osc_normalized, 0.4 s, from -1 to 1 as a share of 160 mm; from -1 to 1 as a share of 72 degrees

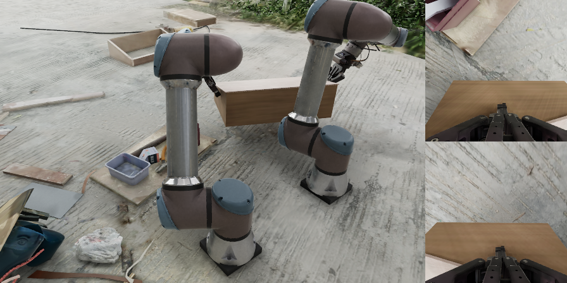R 334 -641 204, 23 44 -87, -88 47 0, 0. L 576 -167 203, -23 -43 -87, 88 -47 0, 0. Camera -504 709 845, 66 -52 -54, -61 -79 1

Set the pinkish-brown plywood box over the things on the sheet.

[0.094, 0.173, 0.291, 0.002, 0.000, 0.036, 1.00, -0.037, 0.228, 0.285, 0.002, 0.003, 0.037, 0.99]
